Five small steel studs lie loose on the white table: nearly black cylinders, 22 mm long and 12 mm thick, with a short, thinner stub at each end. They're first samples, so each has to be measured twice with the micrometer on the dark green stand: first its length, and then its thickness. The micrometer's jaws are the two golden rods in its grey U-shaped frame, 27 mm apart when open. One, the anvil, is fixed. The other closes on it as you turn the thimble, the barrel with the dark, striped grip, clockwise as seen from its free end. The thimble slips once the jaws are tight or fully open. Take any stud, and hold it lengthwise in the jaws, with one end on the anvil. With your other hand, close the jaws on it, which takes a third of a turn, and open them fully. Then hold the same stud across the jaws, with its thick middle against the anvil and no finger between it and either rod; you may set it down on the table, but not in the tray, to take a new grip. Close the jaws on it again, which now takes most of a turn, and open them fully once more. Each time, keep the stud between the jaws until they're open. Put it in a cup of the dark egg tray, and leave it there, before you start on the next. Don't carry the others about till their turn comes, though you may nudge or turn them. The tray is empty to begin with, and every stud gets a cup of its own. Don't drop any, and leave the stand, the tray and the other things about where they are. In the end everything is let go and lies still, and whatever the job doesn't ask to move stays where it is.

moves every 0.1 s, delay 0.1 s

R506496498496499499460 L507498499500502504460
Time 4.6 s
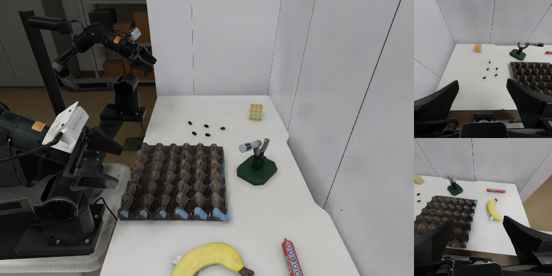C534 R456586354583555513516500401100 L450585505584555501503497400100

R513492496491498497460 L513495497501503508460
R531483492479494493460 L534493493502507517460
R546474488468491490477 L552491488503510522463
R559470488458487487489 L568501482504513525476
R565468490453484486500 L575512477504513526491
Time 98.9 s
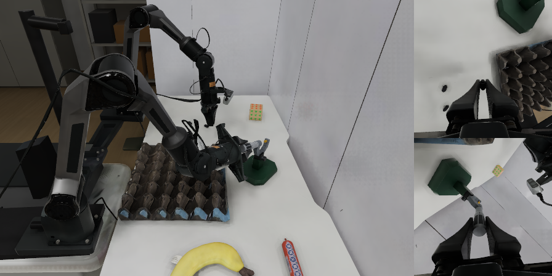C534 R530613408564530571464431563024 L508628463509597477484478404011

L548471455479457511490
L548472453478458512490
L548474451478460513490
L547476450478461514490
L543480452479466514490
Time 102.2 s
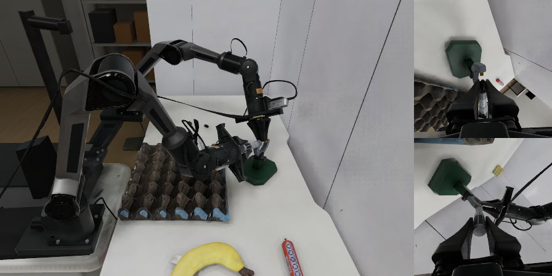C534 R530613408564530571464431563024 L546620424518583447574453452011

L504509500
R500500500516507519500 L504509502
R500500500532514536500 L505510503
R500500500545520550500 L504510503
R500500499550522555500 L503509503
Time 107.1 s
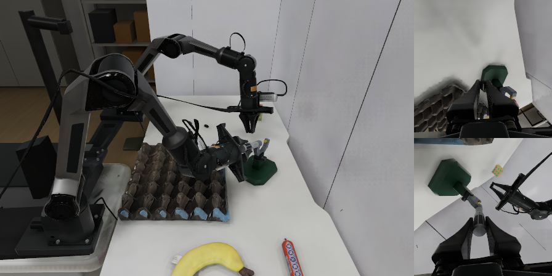C534 R530613408564530571465430562024 L539629450509597477585481451011

L485539537517493508490
L488537528514494507490
L490538523512495506490
L492536515507497504490
L494533509504499503490
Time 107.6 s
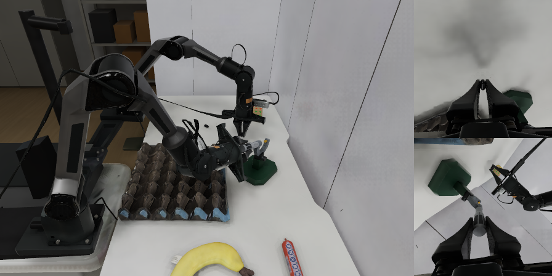C534 R530613408564530571465430562024 L535641464501600498590498456011

L497525503
L497520500
L497513499
L497510499
L497509499
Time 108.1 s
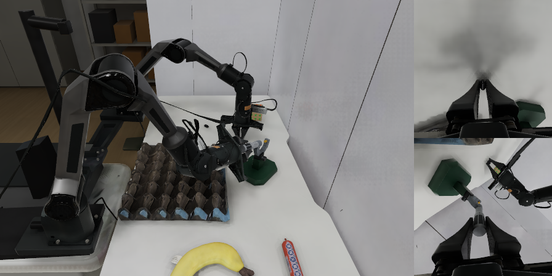C534 R530613408564531571464430562024 L534648465501600500590500456011

L497508499
L497508499
L497507499
L498504499
L499502499
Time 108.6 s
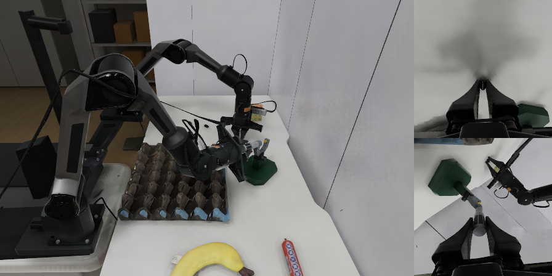C534 R530613408564531571464430562024 L534649466500600501590501456011

hold
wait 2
L500500499499502500524
L500500499499503500524
L500500499499521500518
L500499499500539500500
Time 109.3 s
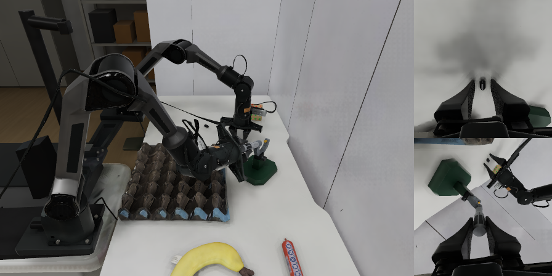C534 R530613408564531571464430562024 L534650466500600501589501454033

L499499499500558500500
L499499499499568500500
L499499500499573500500
L499499500499575500500
L499499500499568501500
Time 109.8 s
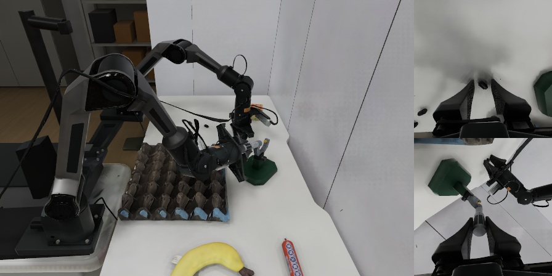C534 R530613408564531571464430562024 L534650466499600500526500404034

L499499499499561501500
L499499500499543501500
L500499500499528501500
L500499500499514501500
L500499500499506501500
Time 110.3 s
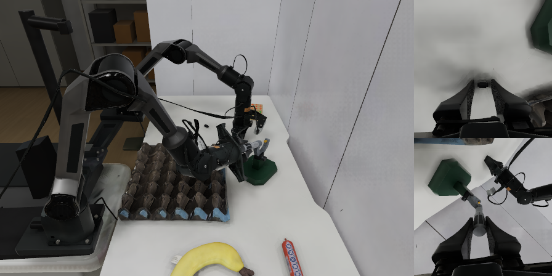C534 R530613408564531571464431562024 L534650465498600499459499409034

hold
hold
hold
L500499500499500501476
L500499500499500501476
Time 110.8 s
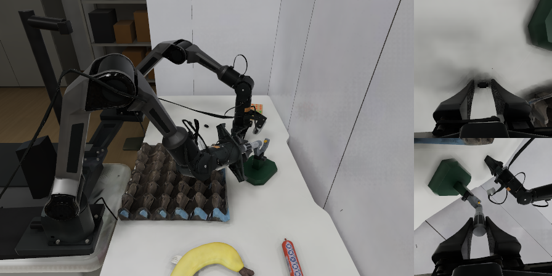C534 R530613408564531571464431562024 L534650465498600499457498410029

L500499500499500500486
L500499500500500500490
L500490500499499500490
L501481499499497500490
L503463492493484498490
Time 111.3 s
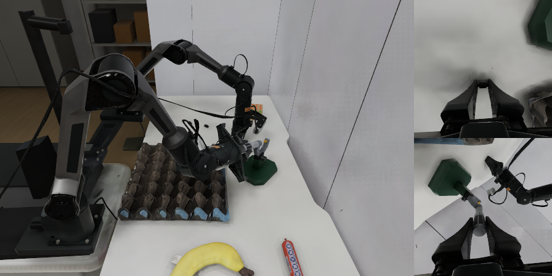C534 R530613408564531571464431562024 L534650465497600498457497410021

L507448484488471496490
L512441474482459496490
L513443467479453498490
L513448460477451501490
L514452456475450504490
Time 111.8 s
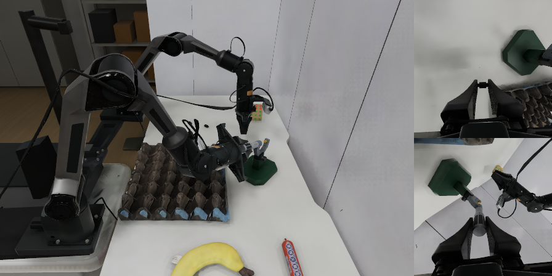C534 R530613408564531571464431562024 L536632457503598480499480402021

L515457452474451507490
L516460448473453508490
L517467449474458509490
L517474451476463509490
L516485457482474506490
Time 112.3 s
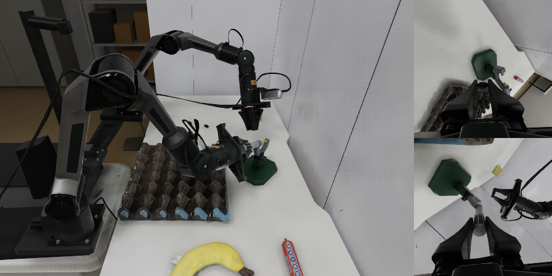C534 R530613408564531571464431562024 L541619439513588454560457433021

L514496462488483504490
L510503472494491502490
L507505480497495500490
L505502489498497499490
L505498494
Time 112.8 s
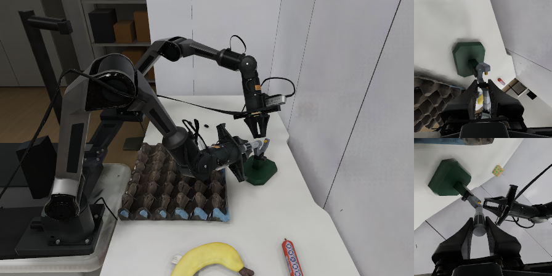C534 R530613408564531571464431562024 L544620427516583447574454451021

L505496496
L504495496
L504495496
L504495496
L503496497
